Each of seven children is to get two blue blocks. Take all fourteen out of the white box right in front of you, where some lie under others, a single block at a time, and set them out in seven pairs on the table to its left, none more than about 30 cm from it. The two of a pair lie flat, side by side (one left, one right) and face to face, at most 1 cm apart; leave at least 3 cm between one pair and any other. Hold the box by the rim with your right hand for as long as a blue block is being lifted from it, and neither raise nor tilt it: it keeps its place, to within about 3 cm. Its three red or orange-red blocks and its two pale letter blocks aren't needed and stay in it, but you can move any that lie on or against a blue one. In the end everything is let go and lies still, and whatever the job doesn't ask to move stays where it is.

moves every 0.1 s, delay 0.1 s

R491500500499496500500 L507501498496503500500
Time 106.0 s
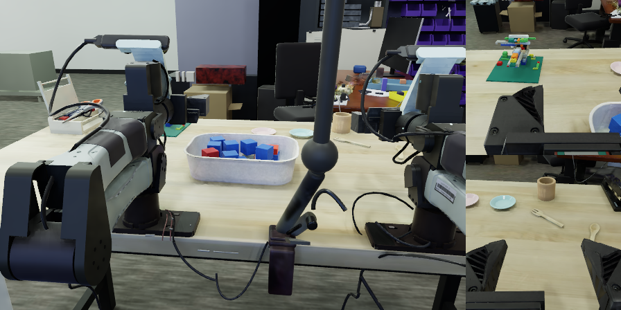C521 R584555449500512599600498500093 L467545461510501600600502490093

R481501501497492500500 L514502495492506500500
R467501500495486500500 L521502491488509501500
R458497499495483500500 L523497488488510501500
R454489497496481499500 L521497486487510501500
R453485496497480499500 L518501484486509501500
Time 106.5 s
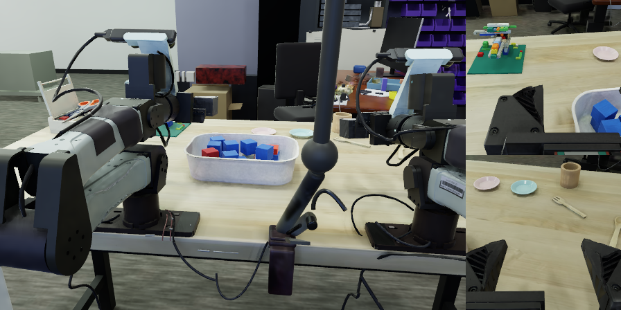C521 R574559449486521597599498515093 L474546458520512597598502479093

R468487497499486500500 L512503488488506501500
R468489495499486499500 L513503485488507502500
R463489493499484499500 L514503483487507502500
R466487494499485499500 L511500485490506502500
R465487492499485499500 L511499483490507502500
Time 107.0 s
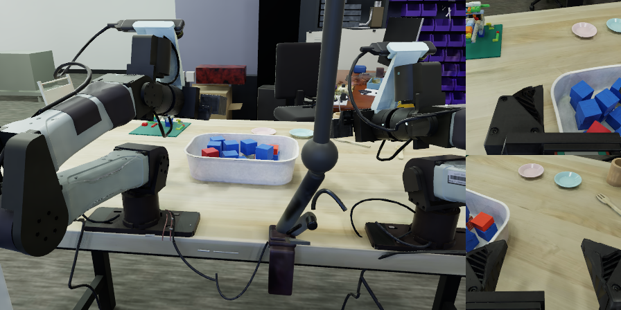C521 R559560446466528590593499536093 L481548453531528591595500468093

R464487490499484499500 L508501482489506503500
R468487491500486500500 L507500484490505502500
R471488491500487500500 L508499483491506502500
R474489491500489500500 L506500483491505503500
R473488491500488500500 L506499483491506503500
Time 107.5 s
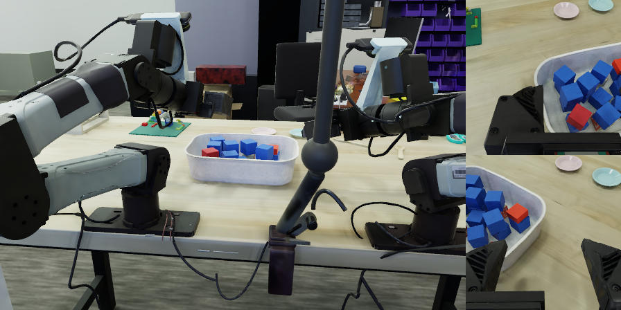C521 R548560442451534581586500552093 L485549447537540584592499460093

R477487492501490500500 L505497484492505503500
R482487494501492500500 L502497486493503502500
R483487494502492500500 L502497488494503502500
R486486496502494501500 L501497490496502501500
R489487497502495501500 L499496493497501501500
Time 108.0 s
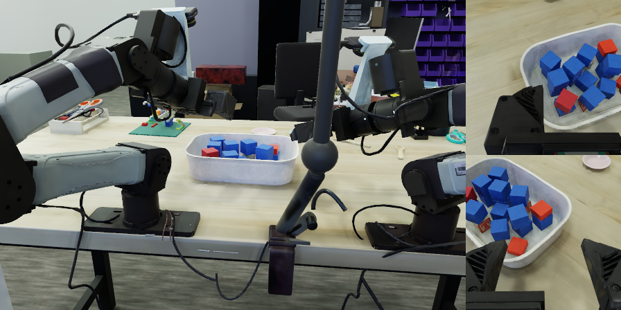C521 R541561439444537574579500561093 L487549442541549577589498454093

R489487497502495501500 L500496493497502501500
R488487497502495501500 L500494492497502501500
R487487496502494501500 L502493491497503501500
R488487496502495501500 L502493492498503501500
R492486498503496501500 L501494494
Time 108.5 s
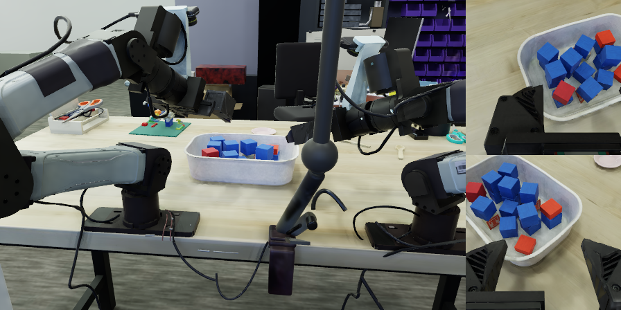C521 R538561437441539570577501564093 L487550439542553574588498452093

R493485500503497502500 L500495497
R496487501503498502500 L500494498
R496487501503498502500 L501493499
R496486501503498502500 L501493499
R495486501503498502500 L501492499
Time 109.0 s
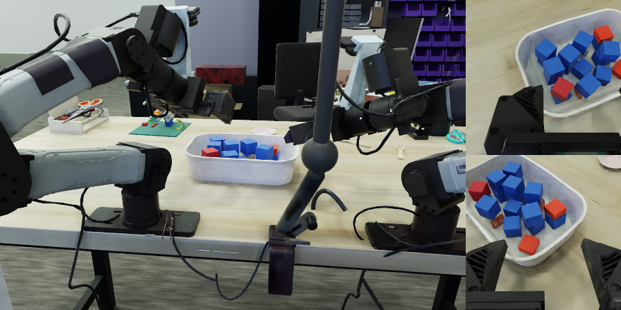C521 R537561437439539569575501566093 L487550438542555572587498451093

R496486501503498502500 L501492499
R496486501503498502500 L501492499
R496486501503498502500 L501492499
R496486501503499502500 L501492499
R497486502503499501500 L501492499
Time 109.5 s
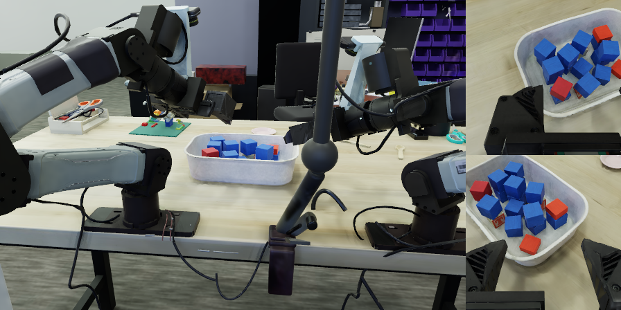C521 R536561436439539569575501566093 L488550438542555572587498451093

R497487502503499501500 L501492500
R499490502 L501492500
R498493501 L500492500
R498493500 L500492500
R498493500 L500492500
R499493501 L501492500
R499493501 L501492500
R498493500 L500492500
R498493500 L500492500
R498493500 L500492500
R499493501 L501492500
R499493501 L501492500
R498495499496503504460 L503489497495499497460
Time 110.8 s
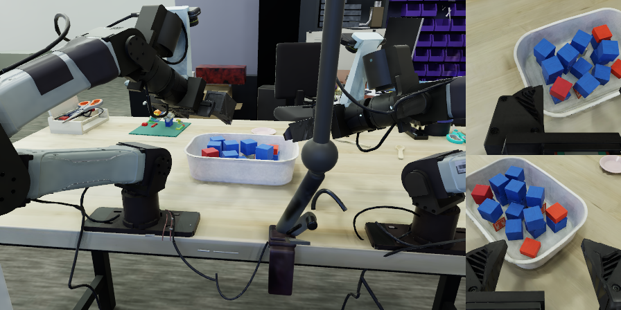C521 R536559437438538569575501566093 L488550438542555572587498450093

R497496496490505507460 L505486493488497496460
R497498494484509510467 L507487493484496496468
R499499495481512511488 L507492494482495497489
R500502494480514511494 L503498496481492498494
R503504494479516511500 L503501496480491499500
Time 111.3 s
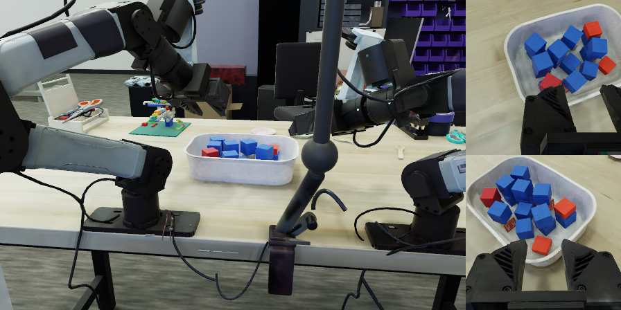C521 R534559434439544566578517561042 L490548437541567562588488455043

R504504494479517510500 L504499497481490499500
R506503495479518510500 L504498497482490499500
R506502495480519510500 L504499498482490500500
R507503494480520510500 L503499498482489501500
R508503493481520510500 L504500498482489502500
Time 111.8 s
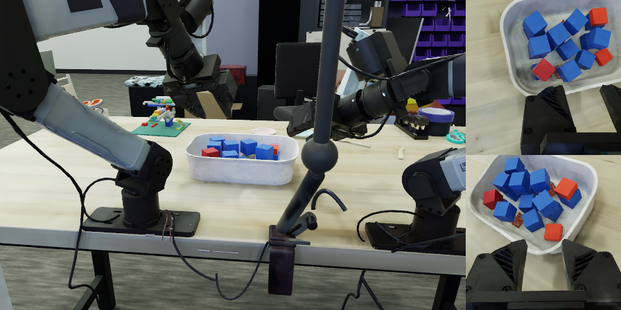C521 R534560431444553563583539540042 L493549438533581548593480470043

R509502494481521509500 L505500497482489502500
R510501494482522509500 L505501497483488502500
R510500494483523509500 L504501497483488503500
R512500494484524508500 L505503497483488504500
R514499495484525508500 L505502497483487505500
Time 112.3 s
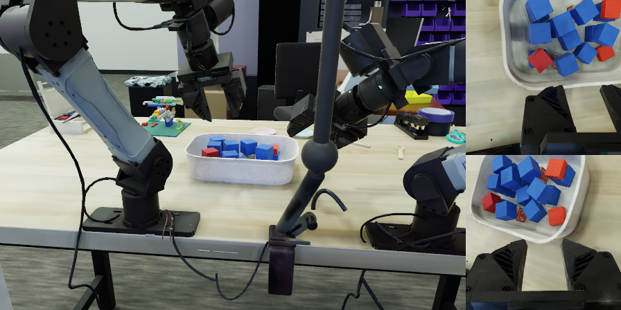C521 R534561427450561561583553515042 L496551439524591534597479485043

R515498496485526508500 L505504497483487506500
R516498497487527508500 L505505496483486506500
R516500498488527507500 L504508496483486507500
R517500499489528507500 L504510495483486508500
R516502503491529507500 L504513495484487509500
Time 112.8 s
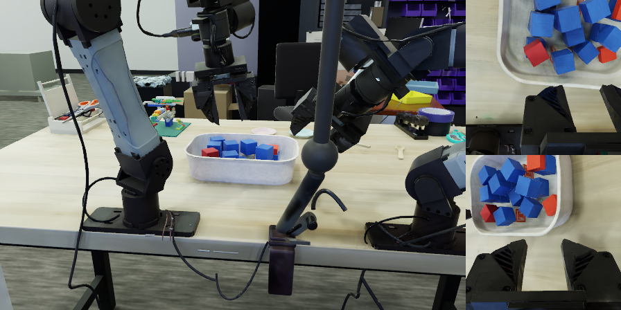C521 R536560424459568561578561485042 L500554442514597518599485504043

R514503506492529508500 L503515494485487509500
R512507510495525506500 L502515495488489508500
R510508512497520505500 L501513495491491506500
R507507512500515503500 L500511496494493505500
R506505511501511503500 L500506496496495503500
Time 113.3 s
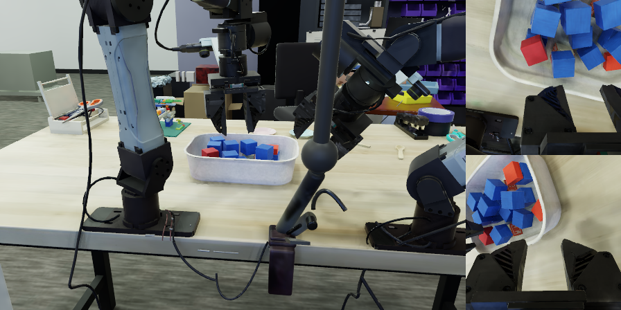C521 R537563425469572562566564460042 L503562443504600506598495518043

R506507510502508501500 L497506496496496503500
R507508508502506499500 L494507496496497503500
R507509508502505498500 L492508495496498503500
R507508508502505498500 L491510494495498504500
R508509508502505498500 L489512493495498504500
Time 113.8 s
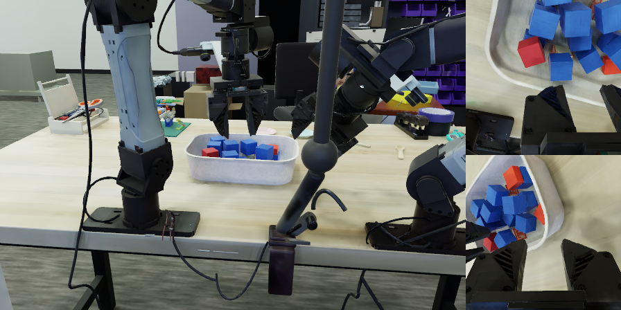C521 R536564427469571563562565456042 L504563443504600505598495521043

R508508507502504498500 L489510494495498504500
R508506506502504498500 L490508494495499504500
R508505504502503498500 L492505494496499503500
R508505503501503497500 L492505493496499503500
R508505503501503497500 L492504493496499503500
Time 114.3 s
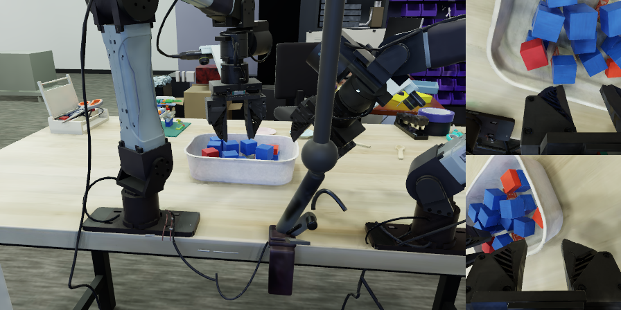C521 R536566428470571563561565455042 L503565443503600504598496522043

R508504503501503497500 L491504493495499504500
R508504503501503497500 L491503493496499503500
R508504503502503497500 L492503493496499503500
R508504503502503498500 L492503493496500503500
R508504503502503498500 L492503492496500503500
R509504503501503497500 L492503492496500503500
R509503503501503497500 L492503492496499503500
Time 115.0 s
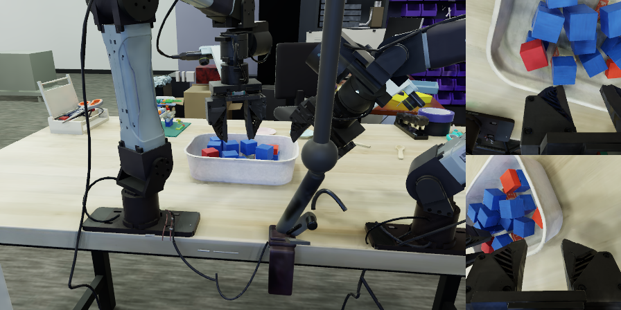C521 R536566428470571563561565455042 L503565444503600504598496522043

R509503503501503497500 L492503492496499503500
R508503502501503497500 L492503492496499503500
R508503502501503497500 L492503492496500503500
R508503502501503497500 L492503492496500503500
R509503503502503497500 L492503492496500503500
R509503503502503497500 L492502493496499503500
R509503503502503497500 L492502493496499503500
R509503503501503497500 L492502493496499503500
R509503503502503497500 L492502493496500503500
R508503502501503498500 L493502493496500503500
R508503502501502498500 L493502493496500503500
R508503502501502498500 L494502494497500503500
R507503501501502498500 L494502494497500503500
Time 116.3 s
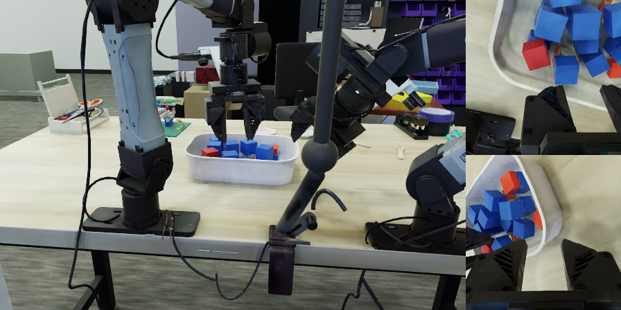C521 R537566429471571564561565455042 L502566443503600503597497522043

R507504501501502497500 L494502494497500503500
R507504501501502497500 L494502494497500503500
R507504501501502497500 L495502494497500503500
R507504501501502497500 L495502495497500502500
R507504501501502497500 L496501497
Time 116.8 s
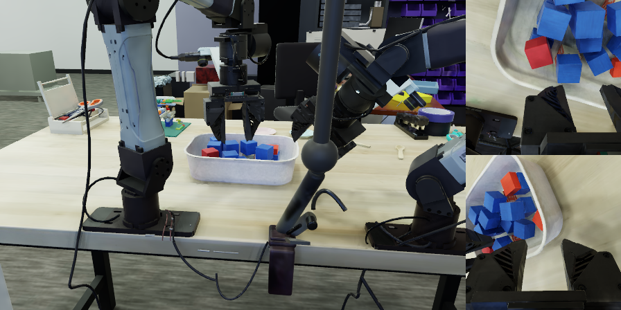C521 R537566429471571564561565455042 L502566442501600502597498522043

R507504501501502497500 L498500498
R507504501501502498500 L498500498
R507504501501502498500 L498500498
R506504501 L499500498
R505502501 L499500498
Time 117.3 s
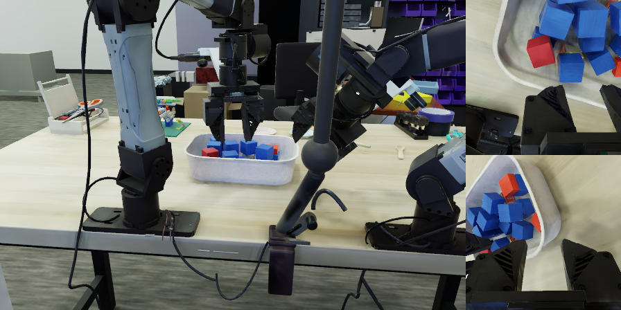C521 R537567429472571565561565455042 L501566442501600501597499523043

R504501501
R504501501 L499500498
R501502502 L496501498501499500500
R497503503 L493501498502499498500
R495506504 L494508498501499499500
R493507506 L497512502501499499500
R494509507 L503508505
R496510508 L504504506
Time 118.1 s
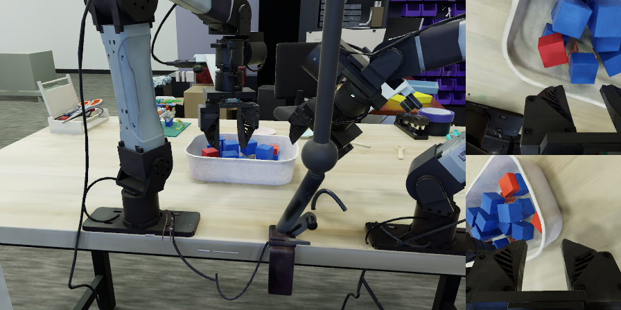C521 R536568430473572564562564455042 L498569440499600498597502524043

R497509508 L504501506
R496508509 L503501505
R496509508 L503501504
R496509507 L502501504
R497507505 L502500503
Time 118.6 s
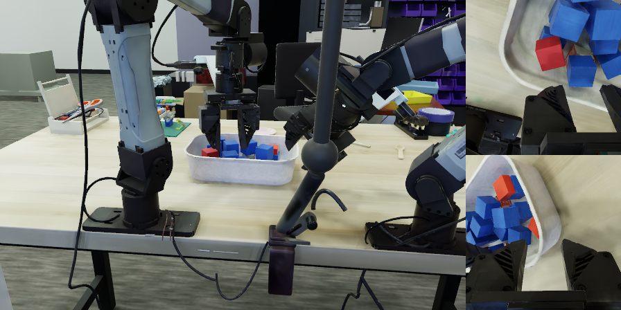C521 R534572432474571565561564454042 L499570441500600499597500524043

R497507505 L501500502
R497508505 L501500502
R497508503 L501500502
R497508502 L501500502
R496506502 L501500502
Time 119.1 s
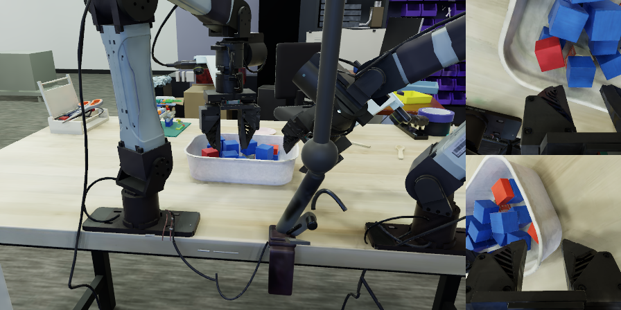C521 R534575434474571566560565454042 L499570441500600500597500524043

R497506501 L501500502
R498505500 L501500502
R499504499
R500504499
R500504498
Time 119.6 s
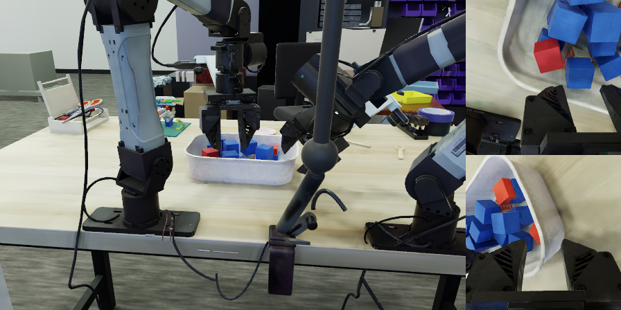C521 R533575435474570566560566455042 L499570441500600500597500524043

R500505498
R500505498
R500505498
R500505498
R500505498
R501504498
R501503499
R501503499
R500503499
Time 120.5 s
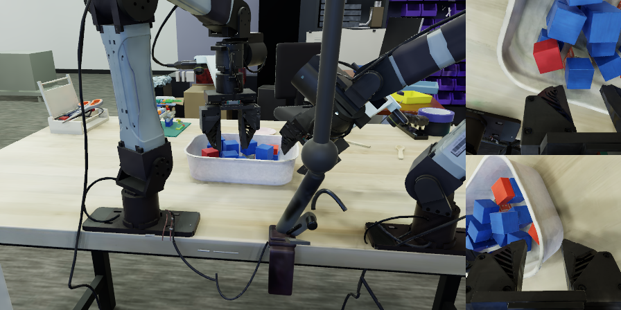C521 R533575435474570566561565455042 L499570441500600500597499524043

R500502498
R500502498
R500502498
R500502499
R500503499
R500502499
R500502499
R500502499499499499495
R501502499499499499495
R501502499499499499495
R501502499499499499495
R501502499499500499495
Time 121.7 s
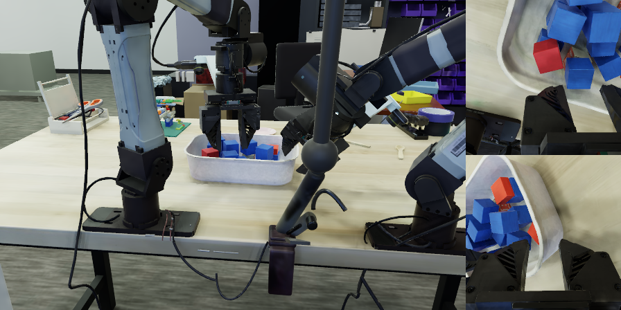C521 R533576435473571566561565455034 L499570441501600500597499524043

R500502499499500499495
R500502499499500499495
R501501499499500499495
R501500500500500500495
R501500500500500500495
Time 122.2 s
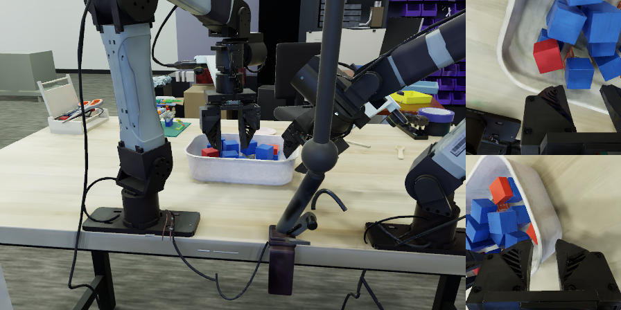C521 R533576435474571565561565455026 L499570441501600500597499524043

R500500499500500500495
R500500499500500500495
R501500499500500500495
R502500500499500500495
R502501499499500499495
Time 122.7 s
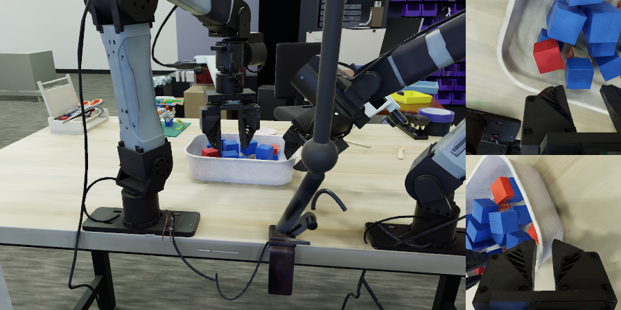C521 R532576435473571566561565455018 L499570441501600500597499524043

R501501498499500499495
R501501498499500499495
R502501499499500499509
R502501499
R502501499
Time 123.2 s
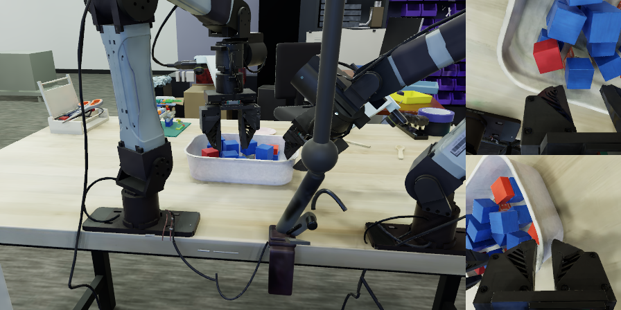C521 R532576435473571566561565455017 L499570441501600500597499524043

R502501498
R502501498
R501501498
R502501498
R502501499
R502501499
R502501498
R502501498
R502501498
R501501498
R502501498
R501500499
R501499500
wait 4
L500505500
L501510500
L501510500
L502510503
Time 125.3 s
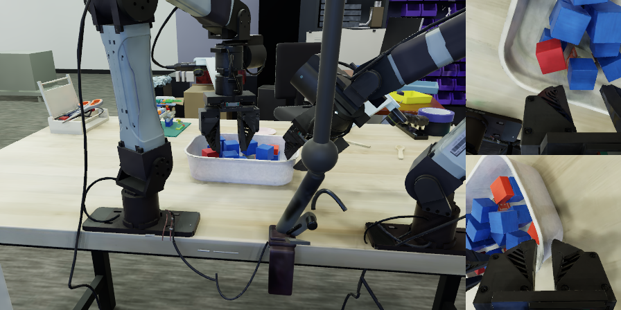C521 R533576435474571565562564454017 L498572440499600499597501524043

L504509504
L504509504
L504510504
L504510505
L504510504
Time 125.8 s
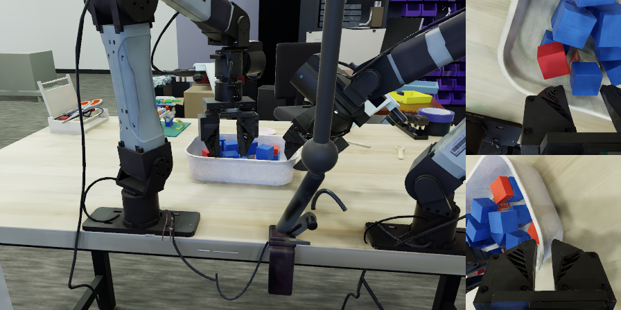C521 R533576435474572565562564454017 L498575440500600500597500524043

L503509504
L503507504
L504505504
L503505503
L503505503
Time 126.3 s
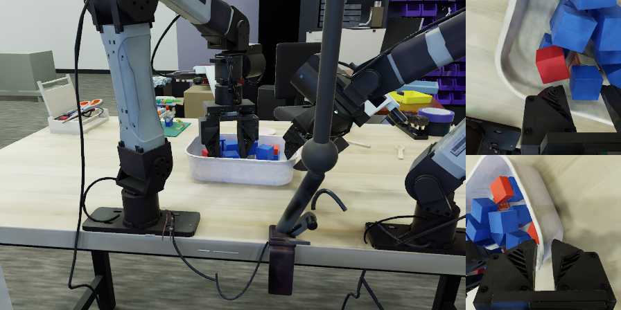C521 R533576435474572565562564454017 L499576441501600500597499524043

L502504502
L502504502
L502504502
L502504502
L502504502
L502504502
L502504502
L501504501
L501503501
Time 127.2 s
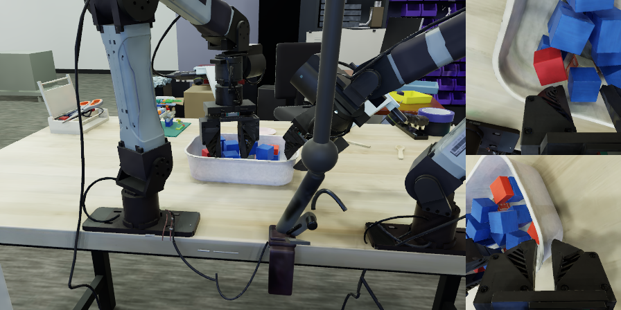C521 R533576435474572565562564454017 L499577441501600501597499524043

L501502500
hold
hold
hold
hold
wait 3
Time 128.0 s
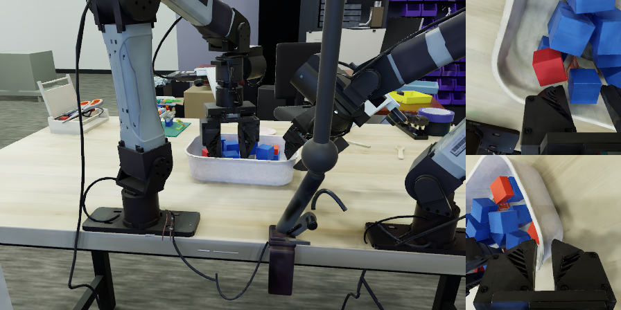C521 R533576435474572565562564454017 L499577441501600500597499524043

hold
L500500501500500500474
L500500501500500500474
L500500501500500500486
L500499500500500500489
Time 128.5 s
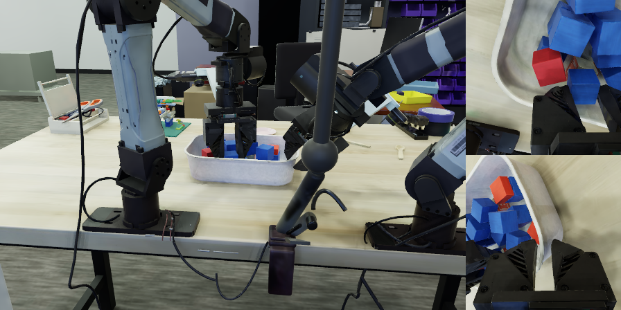C521 R533576435474572565562564454017 L499577441501600500597499524029

L500499500500500500489
L500499500500500500489
L501485501501500500490
L502471502502500499490
L501455503503500498490
L498445502503499498490
L489452510500502500490
L480462518497504503490
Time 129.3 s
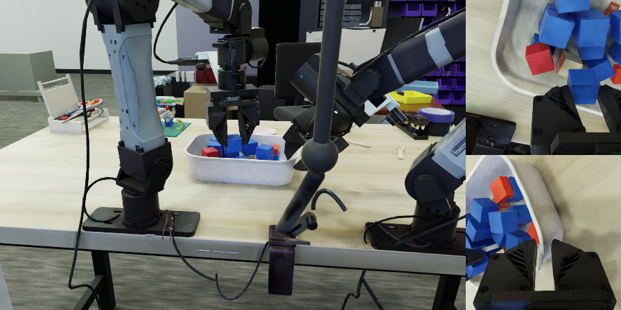C521 R533576435474572565562564454017 L501566444503600503597496524029

L479478515496504504490
L477491517495507504490
L475496519496509503490
L475494525498509502490
L473493530500509501490
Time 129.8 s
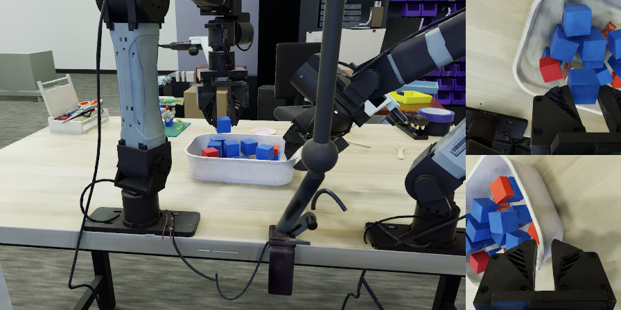C521 R533576435474572565562564454017 L493560455501600500598499522029

L473493529500510501490
L473494528500510501490
L469495528500510501490
L467496527500510501490
L466495526500510501490
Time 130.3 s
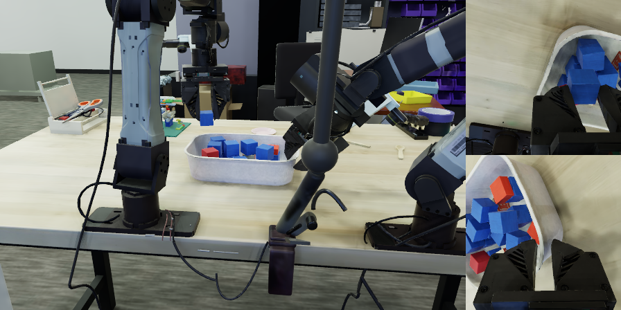C521 R533576435474572565562564454017 L483560466501600500599499516029

L464495525501510500490
L462495523501511500490
L460496522500511501490
L459497521500510501490
L459499519500510501490
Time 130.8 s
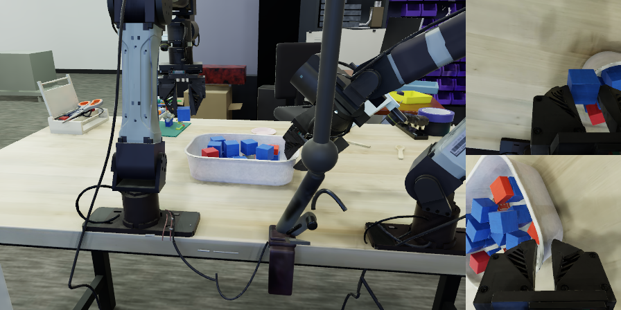C521 R533576435474572565562564454017 L468560477501600500600499510029

L458500516500510501490
L469498511500509501490
L469500510500509501490
L466502510500509501490
L458504511500509501490
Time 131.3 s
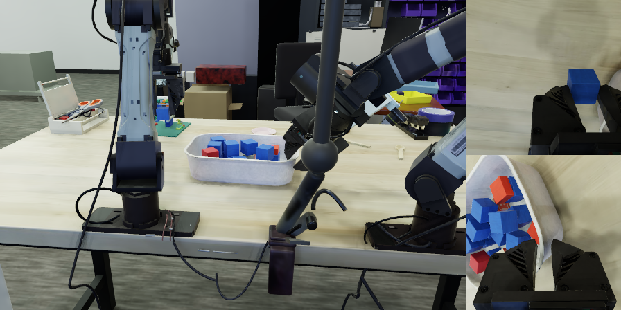C521 R533576435474572565562564454017 L453561483501600500600499501029

L463504509500507501490
L464507508501508501490
L465509509502509501490
L460512512503509501490
L466510512503507501490
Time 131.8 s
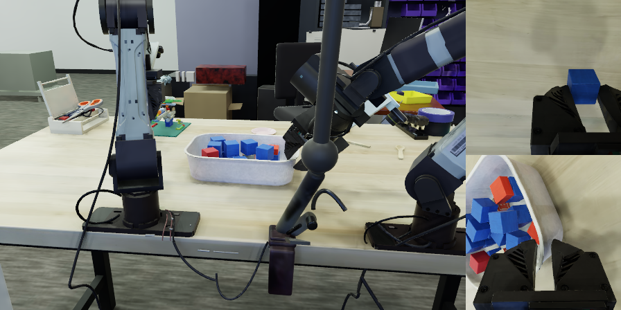C521 R533576435474572565562564454017 L440565484502600498600498497029

L470517511503506501490
L476521509502506501490
L477526507502505501490
L483522503501504501490
L487523501500503501490
